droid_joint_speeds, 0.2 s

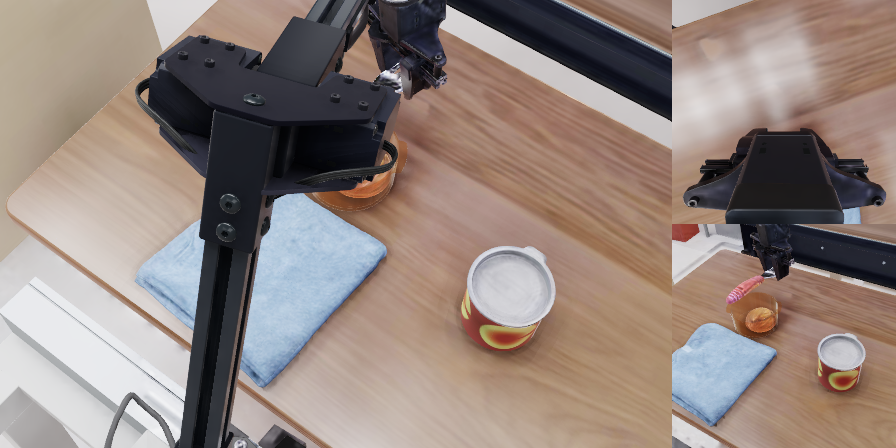R joints 15 27 -11 -8 68 37, 394 88 79, 3 -10 -99, -37 -92 8, 28. Camera -21 -113 619, 42 27 -87, 54 -84 0

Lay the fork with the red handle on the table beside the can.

[-0.18, 0.03, -0.28, 0.46, 0.33, -0.32, 1.00]
